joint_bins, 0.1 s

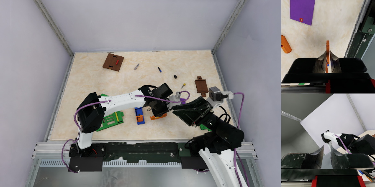R joints 14 10 17 36 -44 75, 93 -137 377, 34 80 50, 81 2 -59, 24. L joints -63 116 91 -39 13 13, 183 -113 82, -2 -49 -87, -98 -18 12, 10. Camera -108 -19 862, 48 3 -88, 0 -100 -3

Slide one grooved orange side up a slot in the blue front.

128 128 128 128 128 128 70 127 130 129 126 126 132 0
